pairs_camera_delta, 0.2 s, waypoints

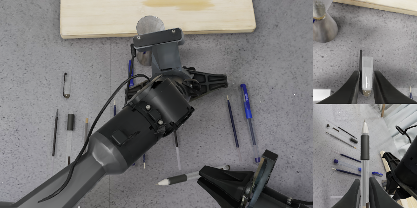R 75 110 607, -84 -40 38, 20 -86 -47, 10. L 42 -42 717, 17 -20 97, 97 -13 -19, 14. Camera 718, 6 -30 -95

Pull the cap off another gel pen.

R: position x=+0 y=+1 z=+0 rotation rx=+0.0 ry=+0.0 rz=-0.5 grip=-10 | L: position x=+4 y=-5 z=+11 rotation rx=+2.4 ry=+0.0 rz=-2.2 grip=-14
